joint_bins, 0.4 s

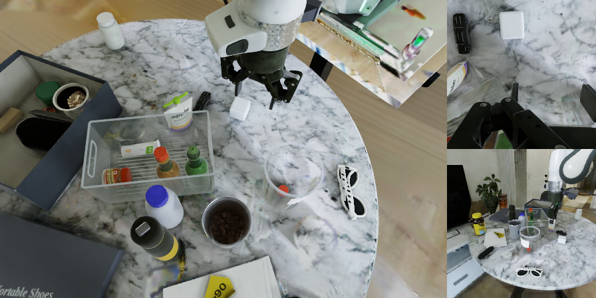R joints 19 8 -4 -140 -1 149 -7, 464 121 169, -2 -3 -100, -39 92 -2, 71. Camera 743 343 630, -30 -34 -89, -75 66 0

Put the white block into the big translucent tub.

115 147 124 115 138 160 95 203
